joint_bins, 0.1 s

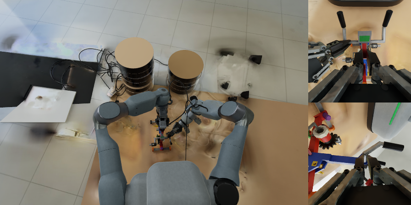R joints -148 -66 55 75 -81 -1 66, 333 -60 286, -51 69 -52, -72 -1 69, 9. L joints -31 -79 89 -75 -29 -36 77, 360 -16 337, -47 -2 -88, -2 100 -1, 7. Camera 66 52 1517, 40 -2 -92, -5 -100 0

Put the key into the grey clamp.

128 128 128 128 128 128 128 0 128 128 128 129 128 128 128 0
